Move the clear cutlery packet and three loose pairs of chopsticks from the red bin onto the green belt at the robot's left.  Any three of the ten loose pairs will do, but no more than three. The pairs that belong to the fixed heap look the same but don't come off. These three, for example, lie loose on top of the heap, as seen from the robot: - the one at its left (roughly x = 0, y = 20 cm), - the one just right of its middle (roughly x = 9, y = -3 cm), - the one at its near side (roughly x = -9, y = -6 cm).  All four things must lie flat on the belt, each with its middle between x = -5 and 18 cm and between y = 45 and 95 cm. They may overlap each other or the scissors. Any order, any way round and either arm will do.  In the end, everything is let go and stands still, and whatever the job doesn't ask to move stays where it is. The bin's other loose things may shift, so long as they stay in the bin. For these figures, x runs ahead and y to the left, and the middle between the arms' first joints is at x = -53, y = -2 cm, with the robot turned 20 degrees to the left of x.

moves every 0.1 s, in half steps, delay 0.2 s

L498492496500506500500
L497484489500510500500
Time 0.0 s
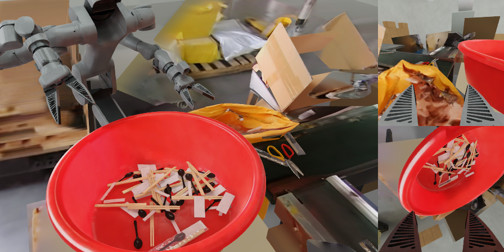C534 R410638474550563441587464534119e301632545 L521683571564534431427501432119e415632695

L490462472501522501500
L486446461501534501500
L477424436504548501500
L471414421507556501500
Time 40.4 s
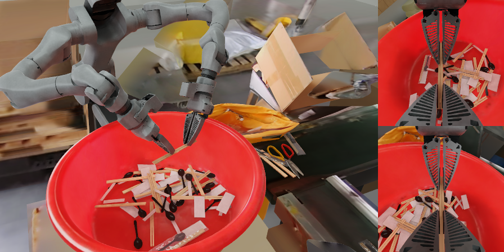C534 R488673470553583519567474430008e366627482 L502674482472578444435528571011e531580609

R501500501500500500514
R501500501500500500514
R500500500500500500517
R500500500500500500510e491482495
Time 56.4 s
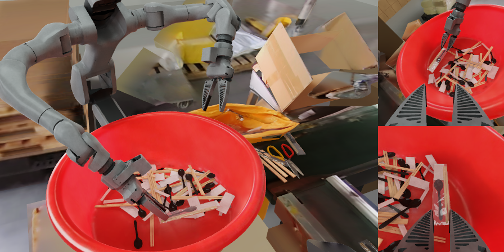C534 R483706429565575494531466411038e358616481 L525649501485576437425533558067e533582636

R511426548499474501500 L466526483
R515412559499470501500 L461532481
R518402564497466500500 L459534480
R516400566497466500500e508484494 L459534480
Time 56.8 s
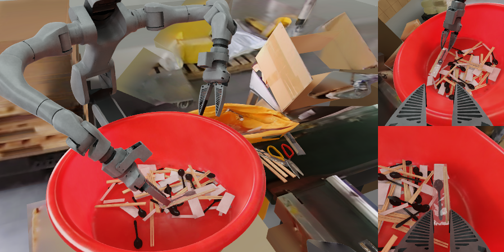C534 R484696438564577504545467417038e358612481 L521653498485576437425533557067e533584633

R516402566499466501500e517486493 L465534479
R507426570500468506500 L469532481
R510432557497472503500 L476530482
R514432545497476500500 L481530483
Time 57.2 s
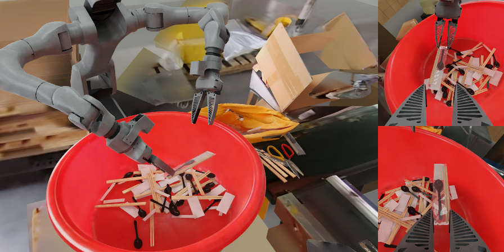C534 R486679451560578517562467429038e359608480 L515658494485576437425533557067e534586628

R510452531500482500500 L486528482e502524480
R508464518499488499500 L489526485e503524481
R508480509 L492528488501498501496
R504488504 L496524486
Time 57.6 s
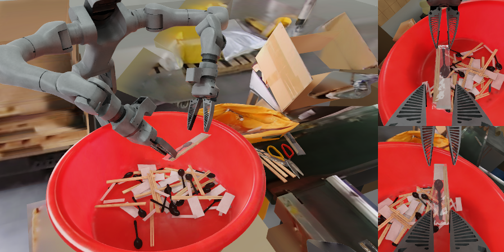C534 R487668461555579527575469441038e364604479 L511664489484576437425533558067e535589623

R503492503 L498516487
R503494503 L500512492
R503494503 L503506494499500499489
R503494503 L501502496499500499489
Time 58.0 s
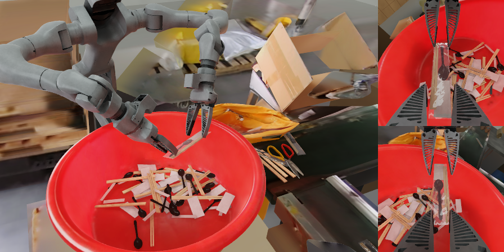C534 R488666462554579527575468442038e364604478 L510668487485576437425532557064e535592621

R503494500 L500500497
R503494500
R503496500
R503496500
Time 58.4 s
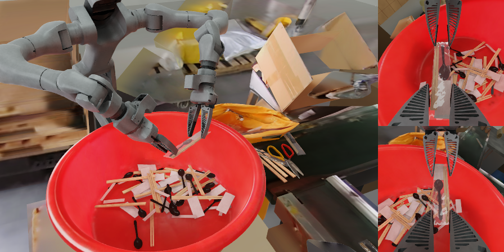C534 R488666462554579527575468443038e364604478 L510668487485576437425533557052e535592620

R503496500 L499500499500500500493
R501496501 L499500499500502500493
R501496501
R501496501
L501496499
L501496499
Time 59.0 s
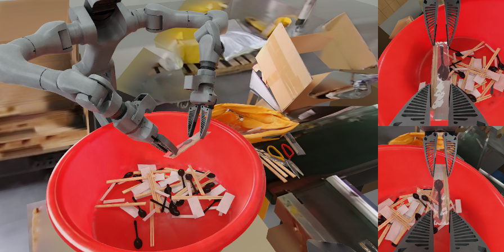C534 R488666462554579527575468443038e364604478 L510669487485576437425532558045e535592620

L501498499500500500494
L501498499500500500494
hold
hold
